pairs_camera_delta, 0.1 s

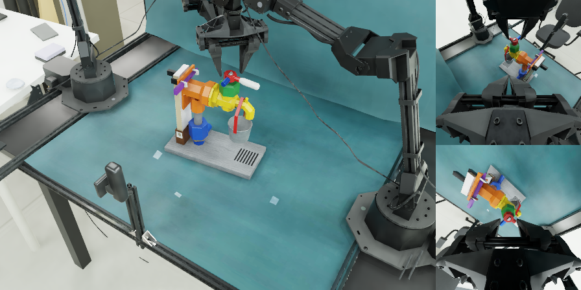R 28 -180 941, -3 72 69, 97 -14 19, 43. L 0 -304 1059, 22 96 -16, -96 19 -20, 0. Camera 796, 0 -73 -69

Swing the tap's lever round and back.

R: position x=+0 y=+8 z=+5 rotation rx=-0.4 ry=-0.5 rz=-0.2 grip=+1 | L: position x=+0 y=+0 z=+0
